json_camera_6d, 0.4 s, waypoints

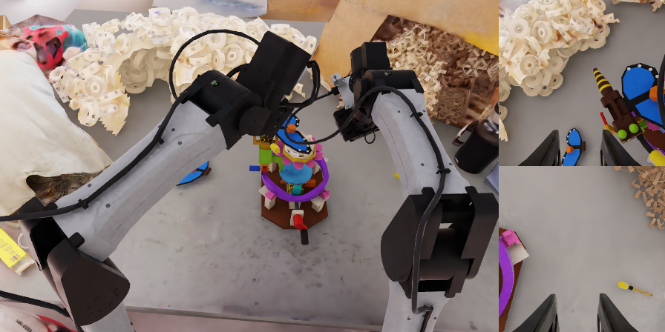R 243 -86 761, 17 14 98, 92 -37 -11, 28. L 18 -123 624, 4 -29 96, 82 55 13, 30. Camera 752, 0 -62 -78
{"right": {"position": [0.243, -0.086, 0.761], "rotation": [-0.350, -0.917, 0.192, 0.921, -0.374, -0.109], "gripper": 0.028}, "left": {"position": [0.018, -0.123, 0.624], "rotation": [0.567, -0.780, -0.266, 0.822, 0.553, 0.131], "gripper": 0.030}}

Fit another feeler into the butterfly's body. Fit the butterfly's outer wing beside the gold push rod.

{"right": {"position": [0.295, -0.069, 0.781], "rotation": [-0.273, -0.910, 0.311, 0.870, -0.372, -0.325], "gripper": 0.029}, "left": {"position": [-0.007, -0.126, 0.660], "rotation": [0.722, -0.685, -0.102, 0.686, 0.727, -0.023], "gripper": 0.030}}
